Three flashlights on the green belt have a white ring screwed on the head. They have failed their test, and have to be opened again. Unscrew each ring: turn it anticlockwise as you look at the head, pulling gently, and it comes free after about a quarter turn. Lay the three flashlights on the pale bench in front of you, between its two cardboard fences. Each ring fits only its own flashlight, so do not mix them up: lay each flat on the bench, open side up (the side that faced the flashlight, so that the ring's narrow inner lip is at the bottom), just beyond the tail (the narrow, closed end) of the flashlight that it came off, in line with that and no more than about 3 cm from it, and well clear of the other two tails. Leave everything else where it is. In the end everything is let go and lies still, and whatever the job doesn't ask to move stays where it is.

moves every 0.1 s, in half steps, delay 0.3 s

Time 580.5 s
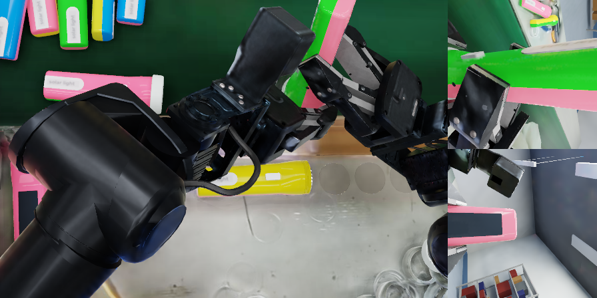C573 R549639312416465542534526590043e634640217 L555660307574552543562472427056e465638221

R498498504497464510490 L500500498503536490490
R498496504497464510490 L500500498503536490490
R498496508497464510490 L500500500505536490490
R500496508499464510490 L502500498505536490490
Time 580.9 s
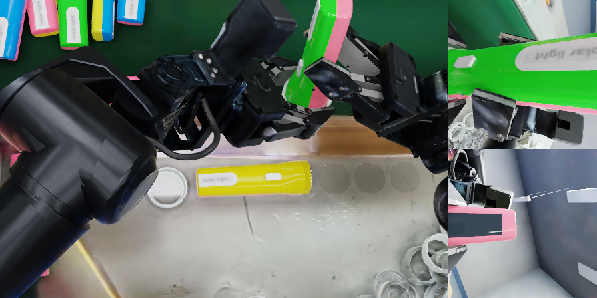C573 R548639311411458519507529595043e634639228 L555660306587544523538470413056e458632229

R499496510499466510490 L500498498503536490490
R499496510497468510490 L502498498503536488490
R499496512497468510490 L502498496503536488490
R499492512500482504490 L504502496500520494490
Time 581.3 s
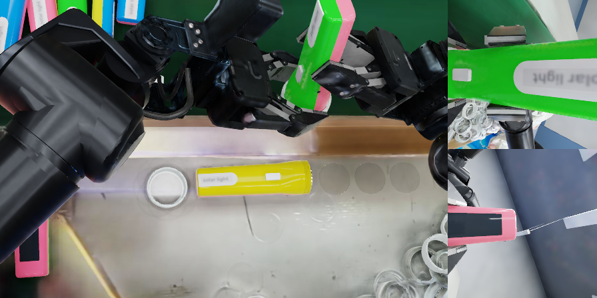C573 R548639310413451495478530593043e631638239 L555660305593537500511470405056e457629236

R497488516 L506504498500506498490
R499488510 L506506492
R500486508 L507512488
R502484508 L507512488
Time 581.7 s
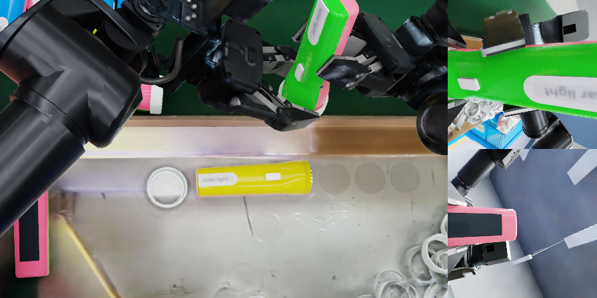C573 R548638311418446481460530587043e626636249 L554661305593532484493472404056e460628243

R502490506 L504510494
R502494506e509494511 L502504496
R502496504e508494508 L502502496
hold
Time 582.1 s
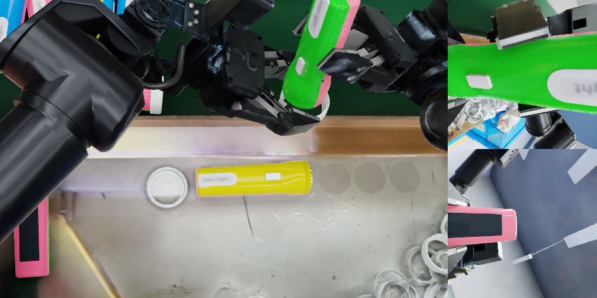C573 R548636312418447481461530587043e626635249 L555662304593532483492472404056e460628242

hold
hold
hold
hold
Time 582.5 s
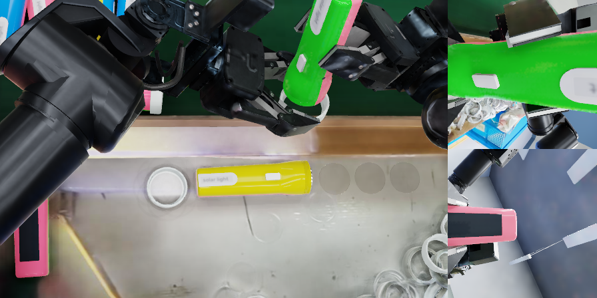C573 R548635312418447481461529587043e628634250 L555663304593532483492472404056e460629242

R516510499507498486490 L495524488502494504490
R528520495512496471490 L489546477506488508490
R539530490516498465490 L486556465504486508490
R539534480516496465490 L490552463504486508490
R539544474516496465490 L492548464506486508490
R540550470516496465490 L494544462506486508490
R538556464514496465490 L496542460504488508490
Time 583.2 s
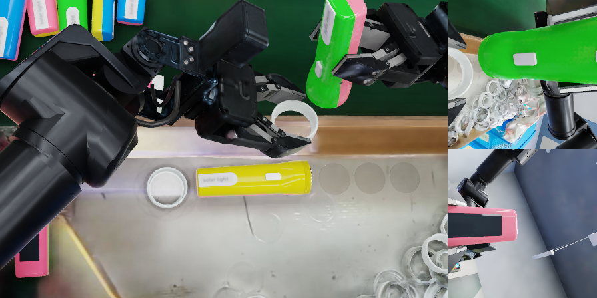C573 R553640311409466476465529589043e637631250 L554671299593536491501474403056e458630235

R538558462514496467490 L498540460504488508490
R525538473509498480490 L497524474504492504490
R523538473507498480490 L499522472502494504490
R528552465511498473490 L499528474506490506490
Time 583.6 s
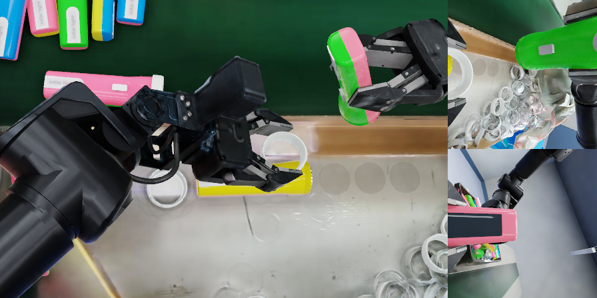C573 R561650306404493472471527592043e647627248 L554680292591542502512478403056e455631226

R524542471509498478490 L499524474504492504490
R524542467507498480490 L501524472502492504490
R526554463511498475490 L501528474504490506490
R524548467507496478490 L501524474502494504490
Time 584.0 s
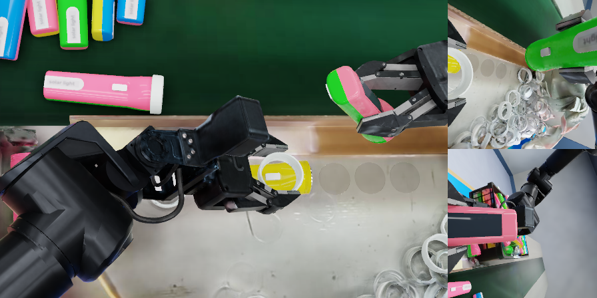C573 R566658301405511471475524594043e654623244 L554685287589545508518482403056e454632220

R522546467507496480490 L501524474502494504490
R524556463511498475490 L501526476506490506490
R522548465507498478490 L503522474502492504490
R522548463507498478490 L503522474502492504490
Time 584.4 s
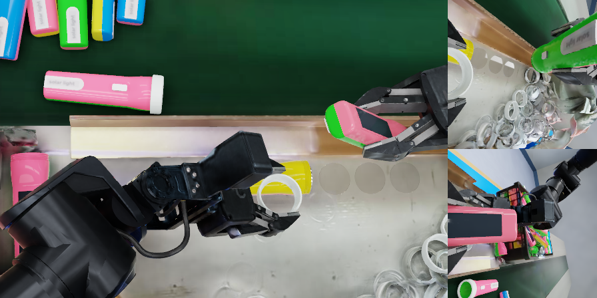C573 R571668296408528472477521595043e659620241 L555690282587547514524484404056e454632215

R524558463511498475490 L503526478506490506490
R520550463507498478490e511496477 L505522476502492504490
R518550463507498478490e509498478 L507522478502492502490
R518558463511498475490 L507526482506490504490
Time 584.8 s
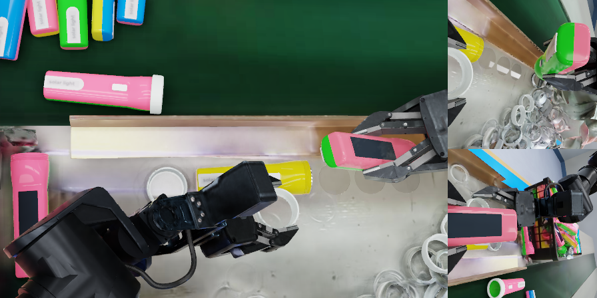C573 R576678291415546475480516597043e663617238 L555695278584550521531488406056e455632210

R516548465507498478490 L505526480502492504490
R512548463507498478490 L505526482502492504490
R516560463511498475490 L505530488504490506490
R510550464505496480490 L505528486502492504490
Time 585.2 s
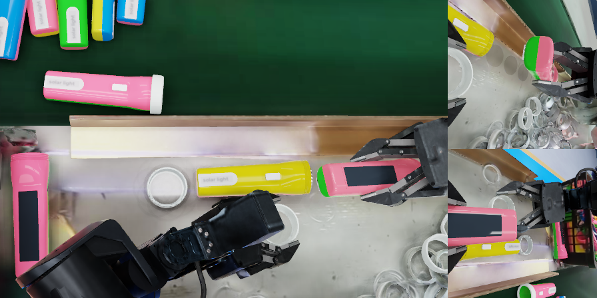C573 R580688286424562479482511598043e666616235 L557700273581551527537491407056e456633206

R508548466505496480490 L505526490502492504490
R505548472509498478490 L502528494504490506490
R502544470507498482490 L504526492504492504490
R497528476503498490490 L502518494502494502490
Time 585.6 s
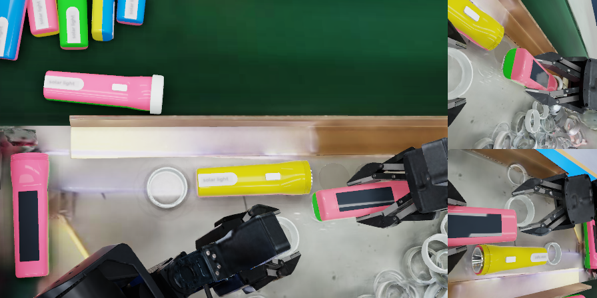C573 R584699281436575483482507598043e667615233 L558705271578553533542494410056e459634202

R497524480503498490490 L500518500502494502490
R497524484505498490490 L500516504502494504490
R495522482502498492490 L500516502
R497520486502500492490 L500514502502496502490
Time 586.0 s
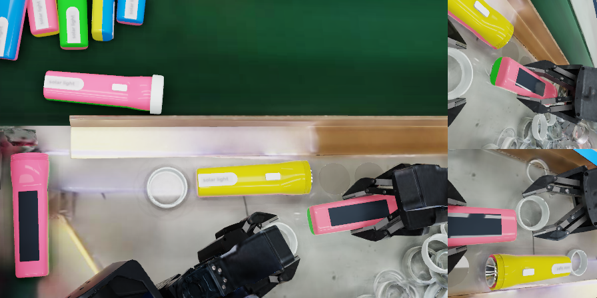C573 R585706278445583487482504598043e666616232 L559709269575554538547497412056e461635200

R497518486502500492490 L500514504
R495516486500498494490 L500512502502496502490
R495516486500498494490 L498510504
R497516488502500494490 L500510502502496502490
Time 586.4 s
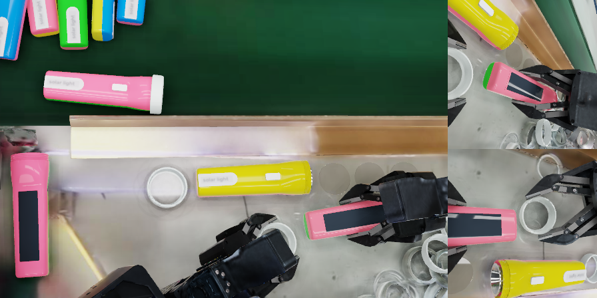C573 R585710276451587490482501598043e665618231 L559712269573555541549498413056e463636200

R496510492 L498508504
R495506490500498500514 L500504502500500502514
R496504492498498500514 L498502504500500502511
R496502492498500500512 L498500504500500500509
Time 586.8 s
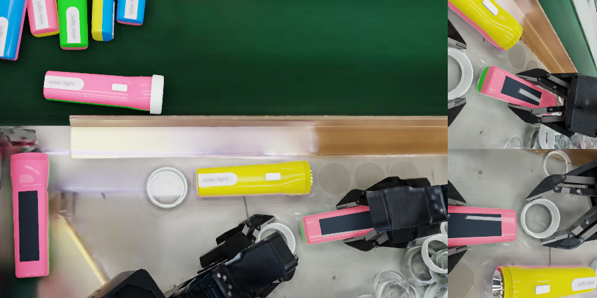C573 R585713275455589492482500598043e664619231 L560713270571555543551500414056e465637199

R498502494 L498498506
R498502494 L498498508
R498502496 L496500506
R498502496 L498500504
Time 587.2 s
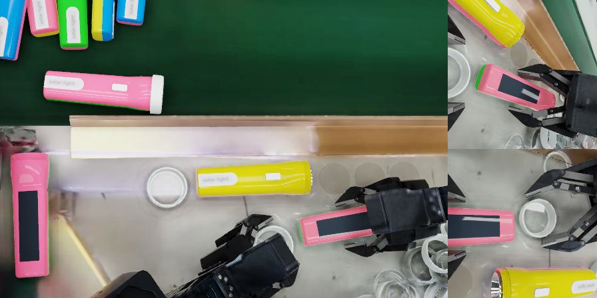C573 R585713275455589491482500598055e664619231 L560714269571556542551499414065e465637199

hold
hold
hold
hold
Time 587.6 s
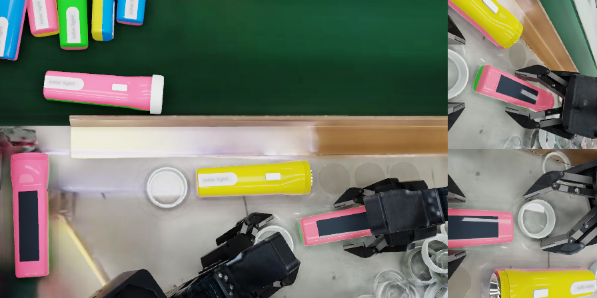C573 R585714274455589491482501598055e664619231 L560714270572556542551500414065e465637200

hold
R508466502 L494468498
R516434503 L488434493
R507438510498502508500 L482440501496484496500
R496460508491504514500 L478470507488470493500
R490472507489506515518 L474488507484466493492
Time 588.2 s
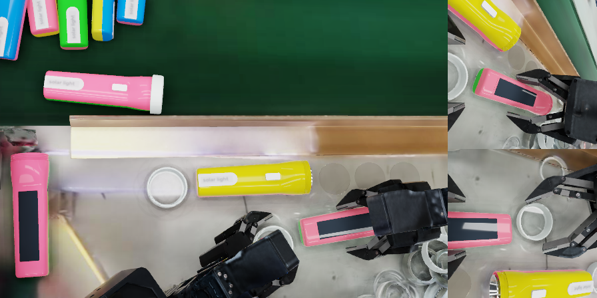C573 R585710274455589490482502598055e665618231 L559710270571556542551500414065e463636199

R489474509489506515518 L475484513486466493492
R487476509489506517513 L473484517486464493495
R485476511489506517500 L473482521486464491500
R481476511489506517500 L471484523486464491500
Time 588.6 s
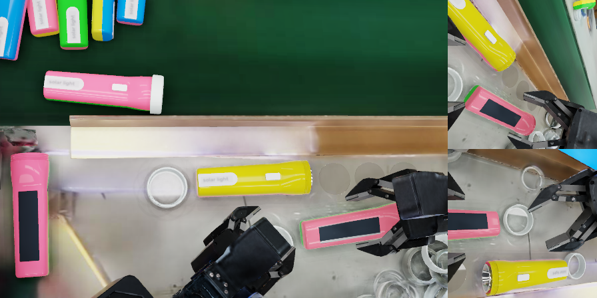C573 R583701274446583486485507599065e668615231 L553704272563557552567492427061e462634193

R477476511489506517500 L469486524486464493500
R478478509489506517500 L471486525486464493500
R478478509491506518500 L468484528486464491500
R476478509489506517500 L466486530486464491500
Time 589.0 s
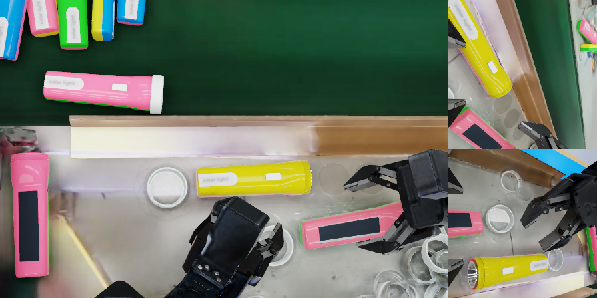C573 R580696276435574481488514598073e668615231 L547701277551560561583482448058e466634186

R474478509489506517500 L464486532486464493500
R471478513489506517500 L466486532486464491500
R471480511489506517500 L464486534486464491500
R471480513489508517500 L462490534486464493500
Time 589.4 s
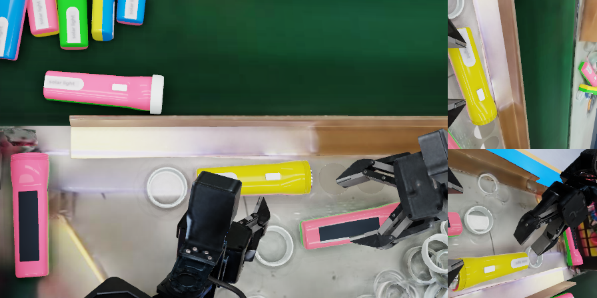C573 R575692276426564478490521597073e666617231 L540699283538565566593473473058e473635182

R471478513489508517500 L464488536486464493500
R469480510489506517500 L464488538486464491500e523514519
R469480510489506519500 L462486542488464491500e513514529
R469480510491506520500 L458492544488466495500
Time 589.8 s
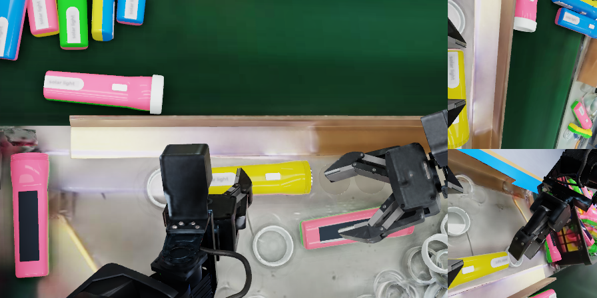C573 R569688278418552477491528596073e663621231 L532697289524571567594467500058e482637181

R469482510491506518500 L462494542488464493500
R469482510489506517500 L464494540488464493500e524514533
R469480510489506519500 L462496538486464493500e512514541
R469480510489506519500 L462496542488464495500
